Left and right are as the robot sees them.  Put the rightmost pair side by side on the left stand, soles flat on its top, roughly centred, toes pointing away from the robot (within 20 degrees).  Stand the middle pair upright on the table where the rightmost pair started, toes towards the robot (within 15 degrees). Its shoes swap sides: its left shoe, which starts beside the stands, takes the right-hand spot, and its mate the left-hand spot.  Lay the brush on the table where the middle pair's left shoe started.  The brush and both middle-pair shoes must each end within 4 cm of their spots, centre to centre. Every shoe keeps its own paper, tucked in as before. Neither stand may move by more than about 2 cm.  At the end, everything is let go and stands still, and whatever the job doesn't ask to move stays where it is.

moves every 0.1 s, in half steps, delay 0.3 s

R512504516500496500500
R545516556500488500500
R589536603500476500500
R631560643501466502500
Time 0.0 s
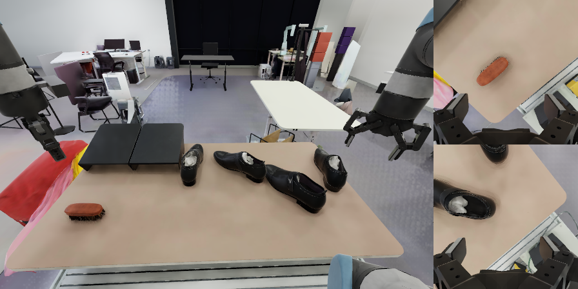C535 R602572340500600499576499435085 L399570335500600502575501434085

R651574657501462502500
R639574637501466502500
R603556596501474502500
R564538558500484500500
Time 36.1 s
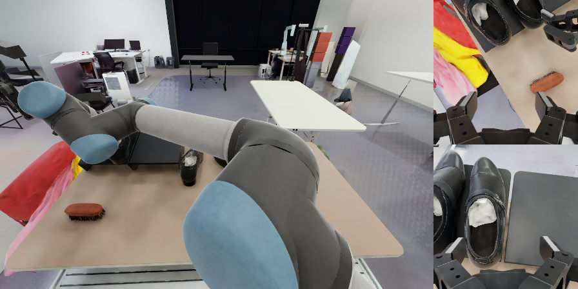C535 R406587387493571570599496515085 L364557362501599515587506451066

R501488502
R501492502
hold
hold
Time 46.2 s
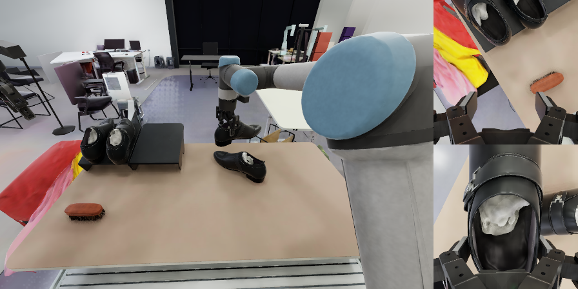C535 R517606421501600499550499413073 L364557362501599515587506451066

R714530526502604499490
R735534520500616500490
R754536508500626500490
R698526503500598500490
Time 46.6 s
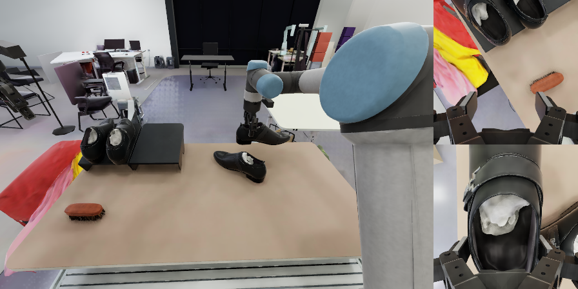C535 R544610428500600499506499400073 L364557362501599515587506451066

R699528493502600499490
R699528482502602499490
R709530472502608499490
R716532463502612499490
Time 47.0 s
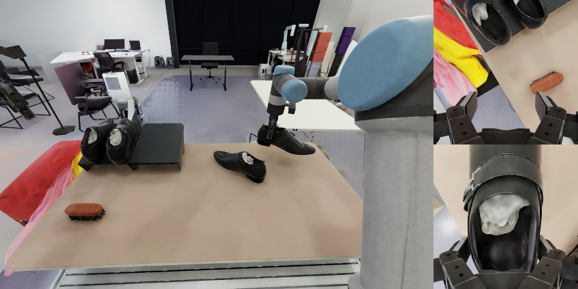C535 R571615430500600499460499408073 L364557362501599515587506451066

R710530455502610499490
R696528450502606499490
R675526447502596499490
R653522449502586499490
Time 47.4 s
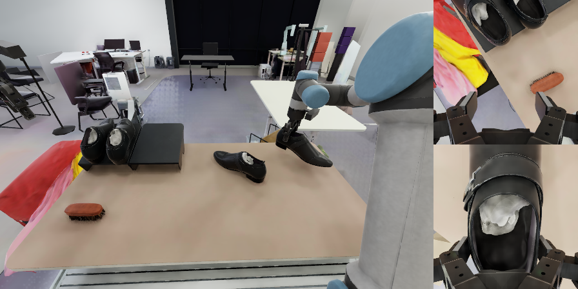C535 R596620428500600499425499434073 L364557362501599515587506451066

R626518453502572499490
R600512459502558499490
R572506469502542499490
R544502481502526499490
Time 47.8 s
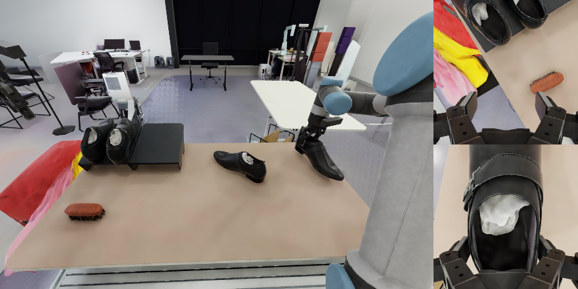C535 R618624422500600499405500469073 L364557362501599515587506451066

R525498488502514499490
R512496492500508500490
R504494496
R501494497
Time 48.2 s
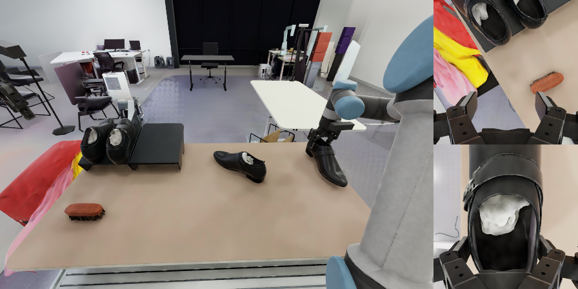C535 R628625418500600499401500489073 L364557362501599515587506451066

R501494497
R499492498
R500494500
R500496500
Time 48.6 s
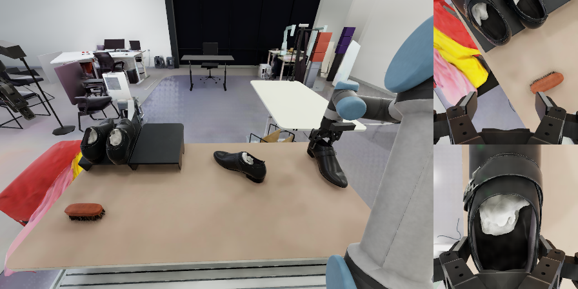C535 R629626418500600499400500491073 L364557362501599515587506451066

hold
hold
hold
hold
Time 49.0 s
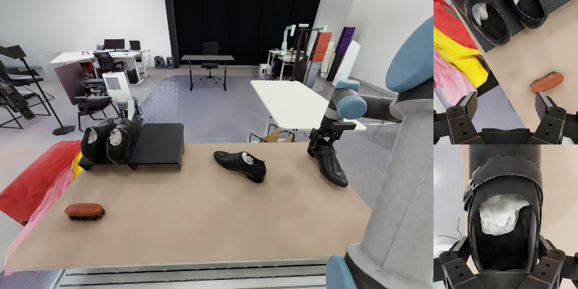C535 R629625418500600499400500491073 L364557362501599515587506451066

R500514500
R500526500
R500538500
R500538500
R500536500
R499528498500500500514
R499522498500500500512
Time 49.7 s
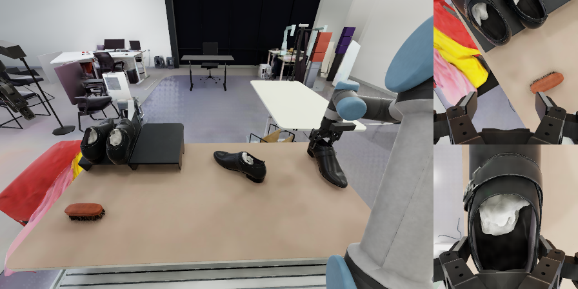C535 R629626418500600500400500491073 L364557362501599515587506451066

R499518498500500500512
R499514498500500500512
R499492498498500501509
R499472498
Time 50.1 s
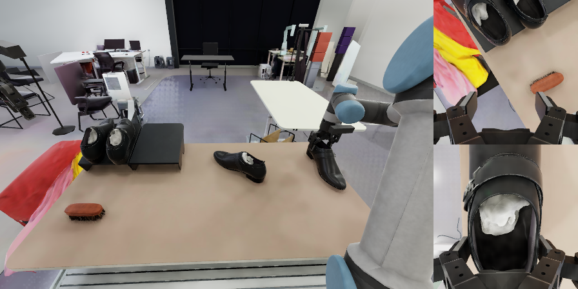C535 R629629418500600500400500491075 L364557362501599515587506451066

R499428498
R500388500
R484360499500514500500
R467346496502530499500
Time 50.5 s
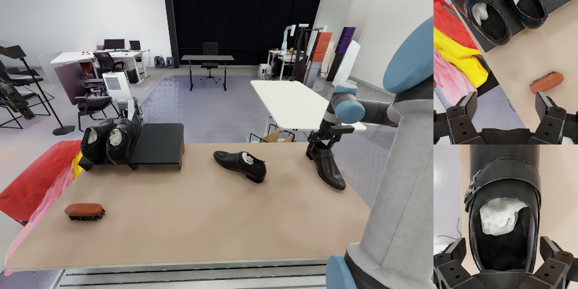C535 R629628418500600499400500491085 L364557362501599515587506451066

R438346493502544499500
R417350490502552499500
R395358487500558500500
R383366484500560500500
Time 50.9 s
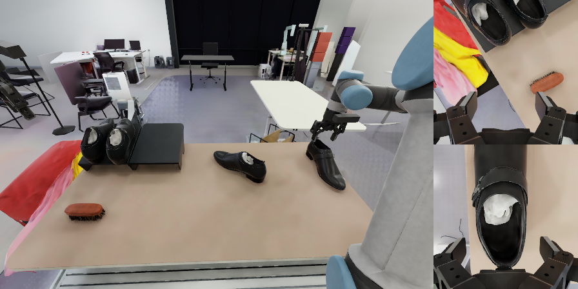C535 R627614417500600499400500496085 L364557362501599515587506451066

R397394486500550500500
R416418488500540500500
R445446492502526499500
R467468496502514499500
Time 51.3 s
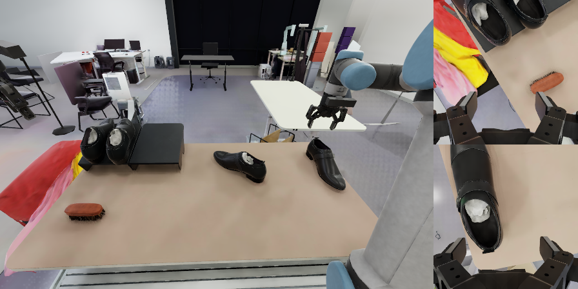C535 R616597416500600499402500519085 L364557362501599515587506451066

R481480498503508501500
R491488500
R494492501
R496494500
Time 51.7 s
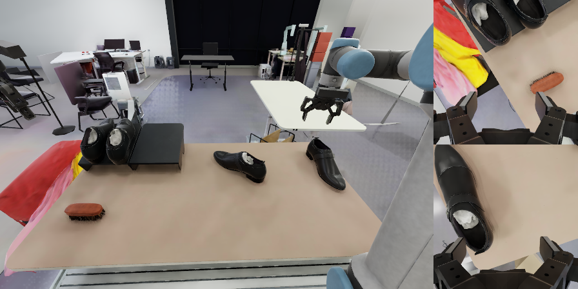C535 R609590415500600499405500532085 L364557362501599515587506451066

R497496499
hold
hold
hold
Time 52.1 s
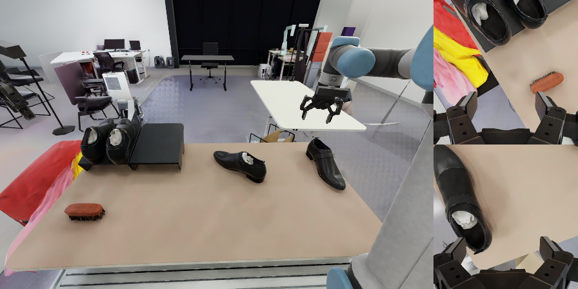C535 R608589415500600500406500533085 L364557362501599515587506451066

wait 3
R498504501
R496504500497504499500
R488506499497508499500
R481510498497514499500
R472514498500522500500
R465518497500528500500
